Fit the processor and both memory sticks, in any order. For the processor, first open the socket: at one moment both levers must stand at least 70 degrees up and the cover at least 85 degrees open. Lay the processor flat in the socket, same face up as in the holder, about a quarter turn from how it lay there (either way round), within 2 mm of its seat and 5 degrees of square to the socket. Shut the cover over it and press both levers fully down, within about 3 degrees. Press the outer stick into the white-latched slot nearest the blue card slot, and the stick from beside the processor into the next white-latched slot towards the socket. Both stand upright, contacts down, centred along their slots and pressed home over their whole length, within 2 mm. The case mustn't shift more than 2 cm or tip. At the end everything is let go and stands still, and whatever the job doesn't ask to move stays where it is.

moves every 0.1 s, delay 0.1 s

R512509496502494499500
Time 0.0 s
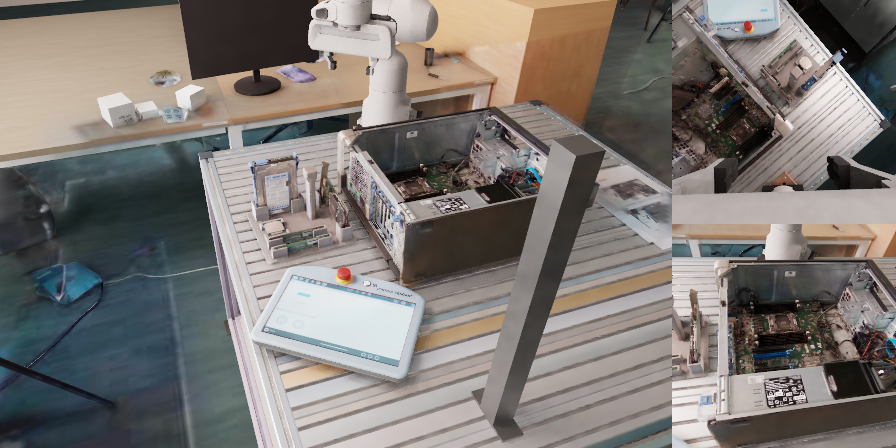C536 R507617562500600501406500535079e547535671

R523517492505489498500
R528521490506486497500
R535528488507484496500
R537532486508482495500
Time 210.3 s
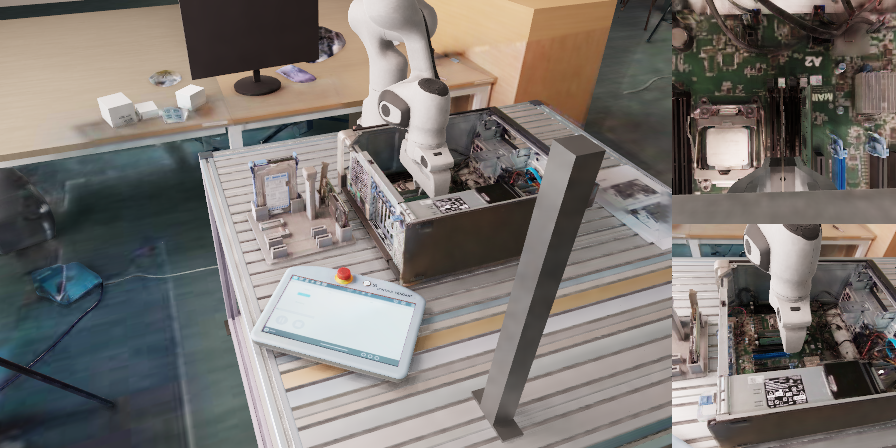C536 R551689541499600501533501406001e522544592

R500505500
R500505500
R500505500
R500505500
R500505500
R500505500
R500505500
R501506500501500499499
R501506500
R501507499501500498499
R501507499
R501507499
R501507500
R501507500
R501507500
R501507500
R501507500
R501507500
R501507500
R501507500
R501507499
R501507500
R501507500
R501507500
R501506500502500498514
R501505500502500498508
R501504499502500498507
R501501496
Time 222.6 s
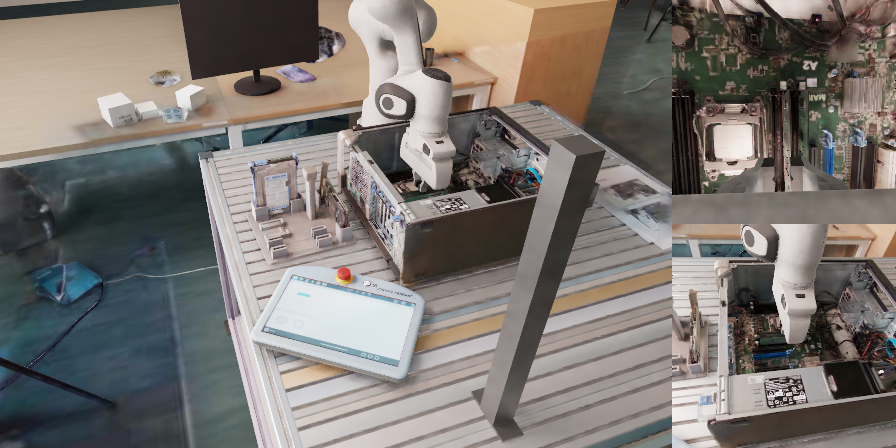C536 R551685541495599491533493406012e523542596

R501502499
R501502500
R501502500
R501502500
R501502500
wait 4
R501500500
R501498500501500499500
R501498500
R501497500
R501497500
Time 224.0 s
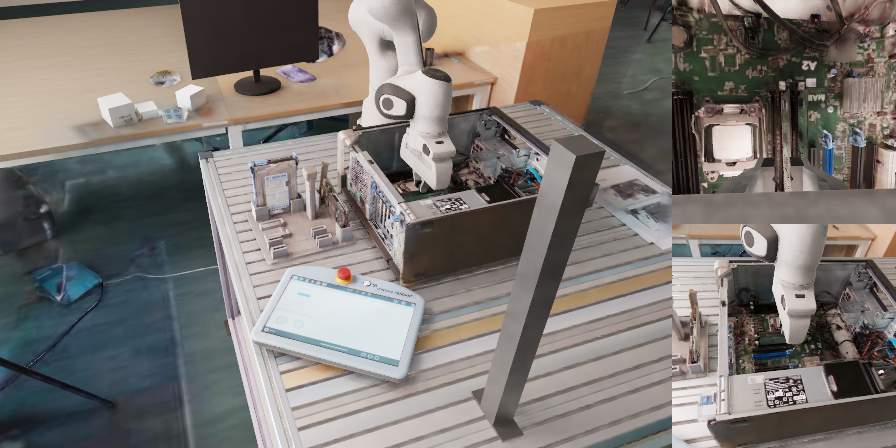C536 R551685541496599491533493406012e522542596

R501497500
R501497500501499499510
R501497500501498499510
R500497500501498499509
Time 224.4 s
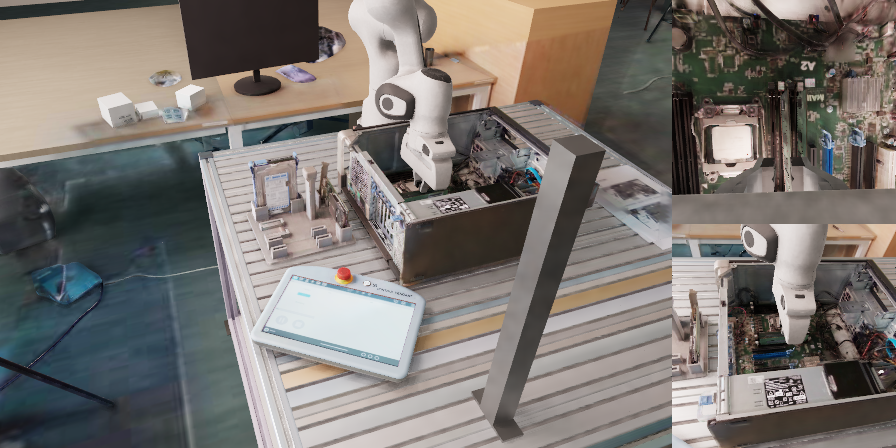C536 R551685541496600491532493406015e522542596

R500497499500498499505
R500497499
R499497499
R498497499
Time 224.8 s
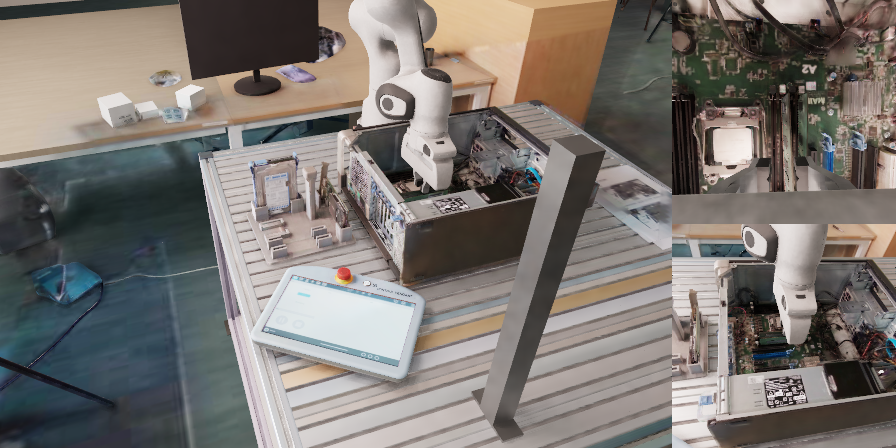C536 R552685541497600492533493406019e522542596

R497497499
R498499500
R499501500
R499502500
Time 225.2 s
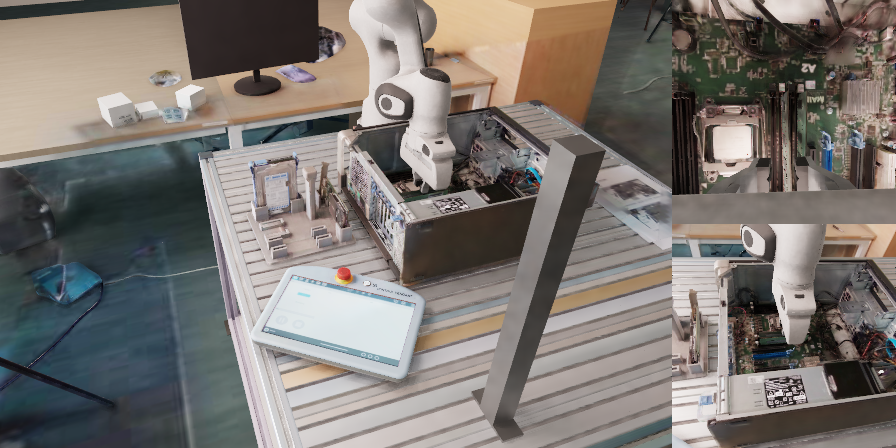C536 R551685541497600492534493406019e521542596

R500503500
R500504500
R499504500
R499504500
R499503499
R499503499
R499502499
R499502499
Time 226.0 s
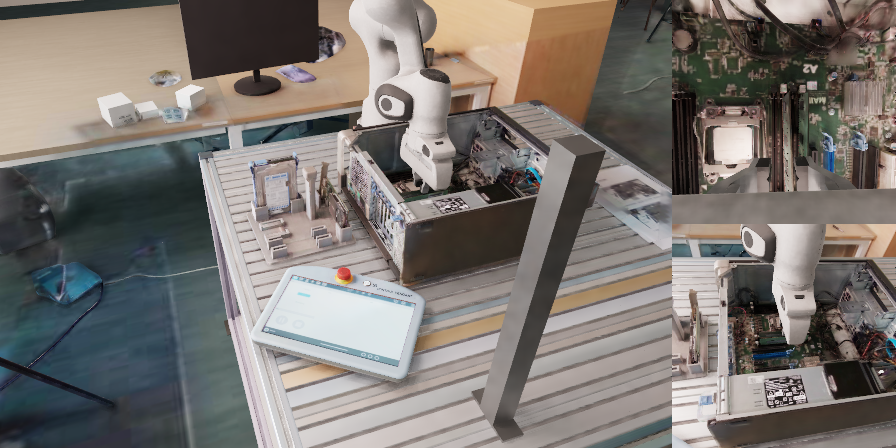C536 R551686541498600492534494406019e521542596

R500502499
R501502499
R502501499
hold
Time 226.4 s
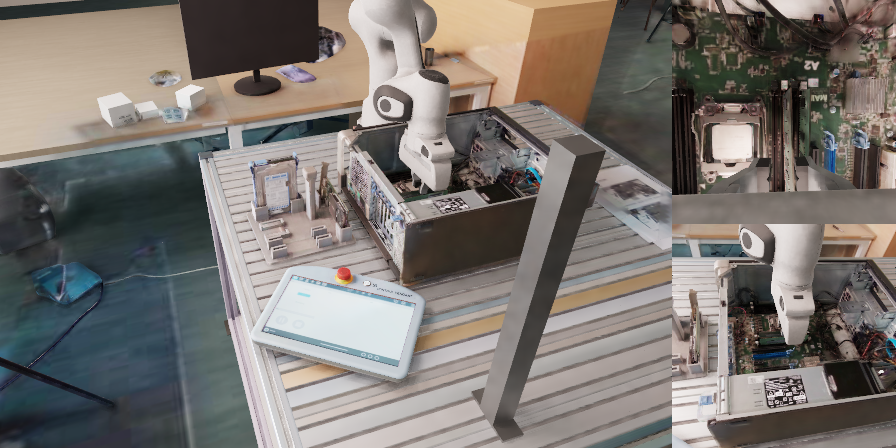C536 R551686541497600492534493406019e521542596

hold
hold
hold
hold
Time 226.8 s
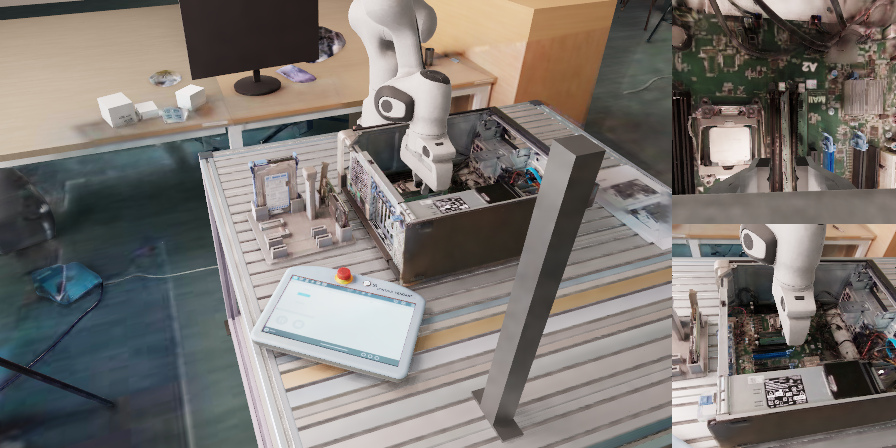C536 R551686541497600491534493406019e522543595

R499499500500500500488
R499499500500500500488
R499499500500500500494
R499500501501500500507
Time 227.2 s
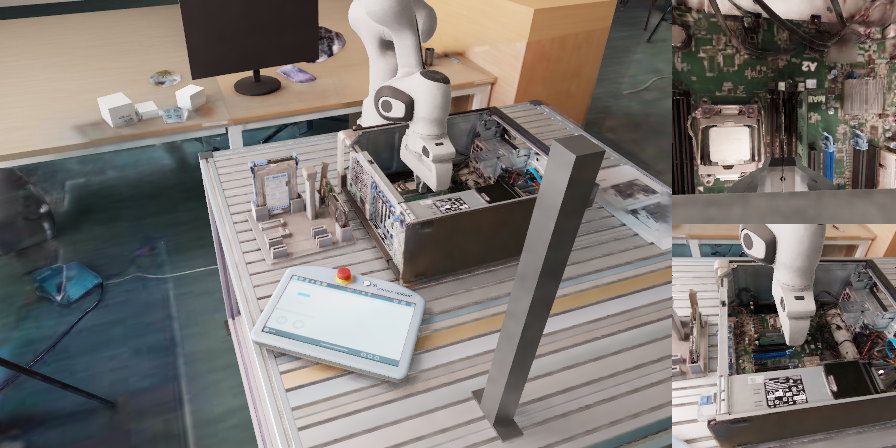C536 R551686541497600491534493406002e522543595

R499500501
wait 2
R499501501
R499503501
R500505501502499501500
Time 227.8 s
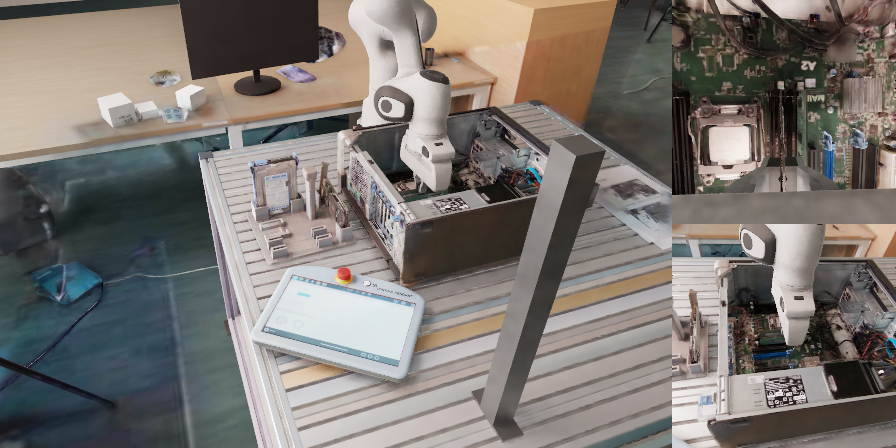C536 R551686541497600491533493406003e522543595

R500506501503499502500
R500507500504499502500
R501507498505499502500
R501506498505499502500
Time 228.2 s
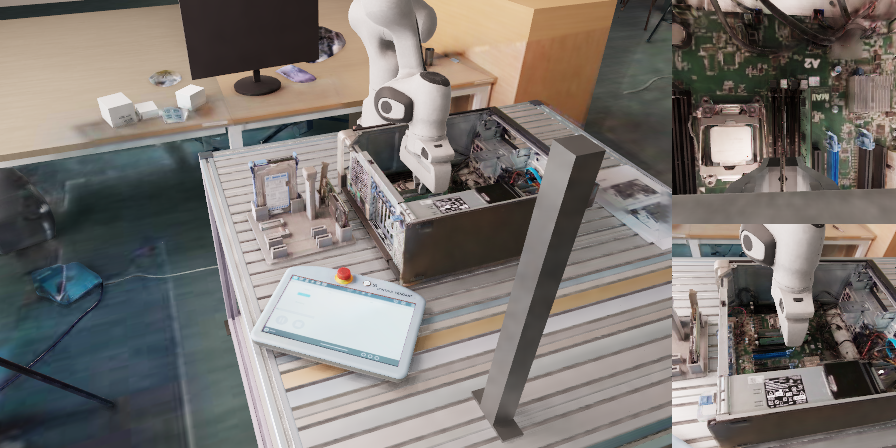C536 R551687541496600494533495406004e521543595

R501505498504499501500
R501503498
R500502498
R500502498
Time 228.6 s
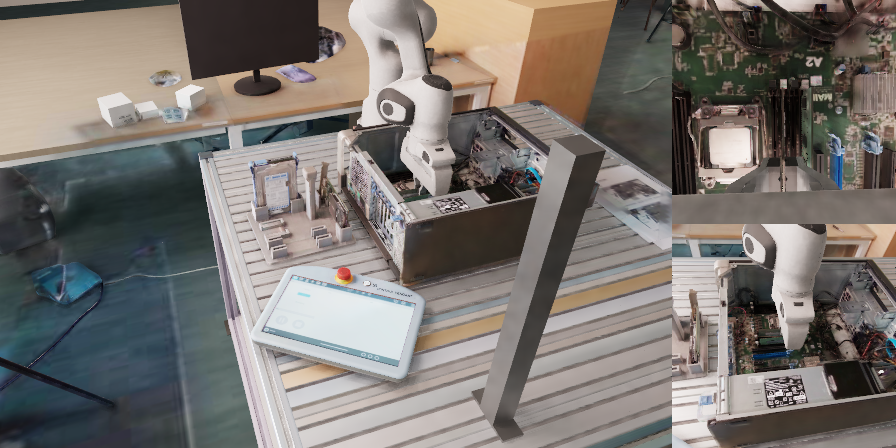C536 R551688541496600497533498405004e521544594

R500502498
R501501498
hold
hold
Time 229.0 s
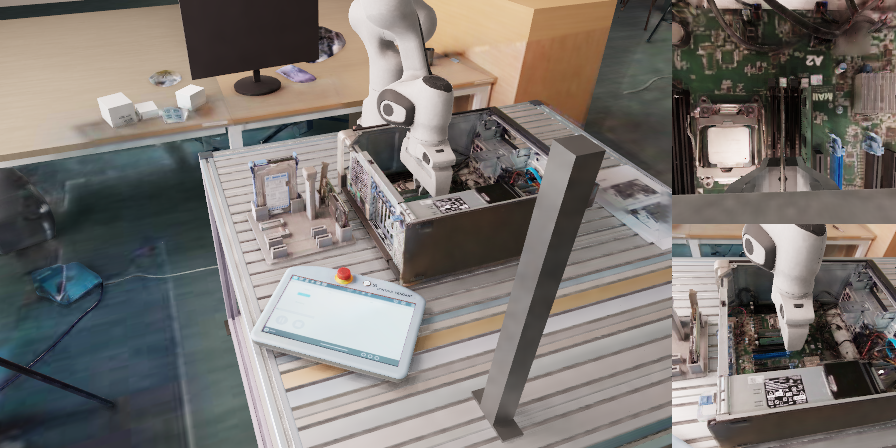C536 R551689541495600497533499406004e520544593

hold
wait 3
R500500501501500499500
R499501501502501498500
R499502501502501497500
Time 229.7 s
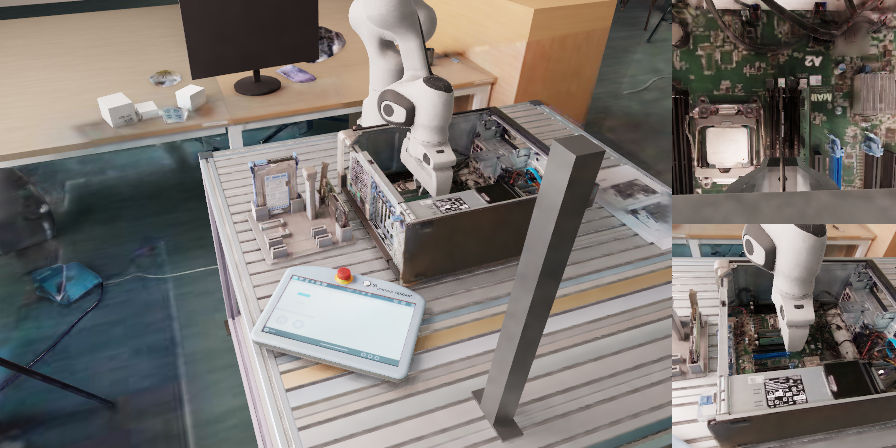C536 R551689541496600498533500406004e520545593

R499502501502500496500
R500502501502500497500
R501502501502500497500
R501501501
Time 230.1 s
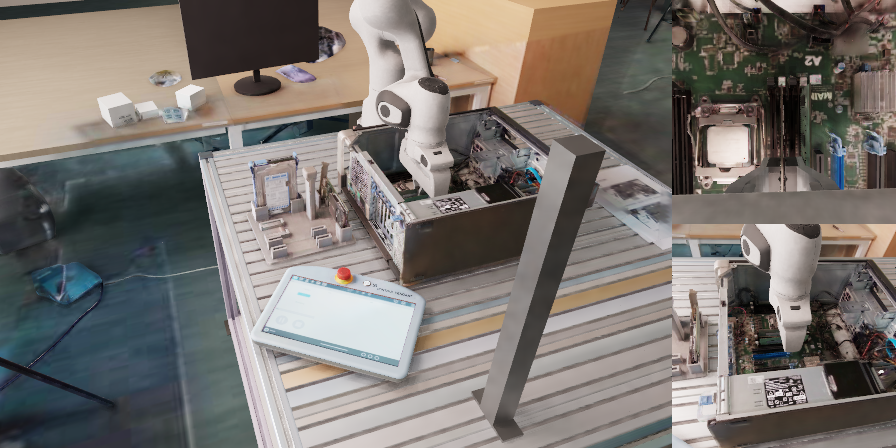C536 R551689541499600500533501406004e518545593

hold
hold
hold
hold
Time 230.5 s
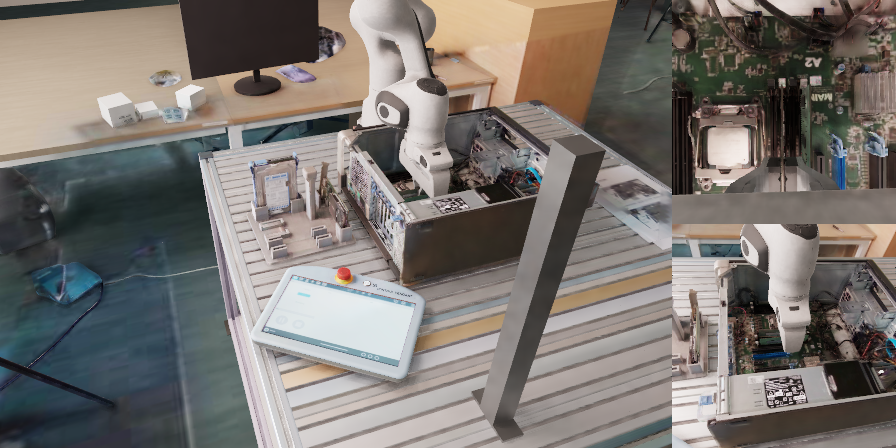C536 R551689541500600501533501406004e517545593

R500501500500500500496
hold
hold
hold
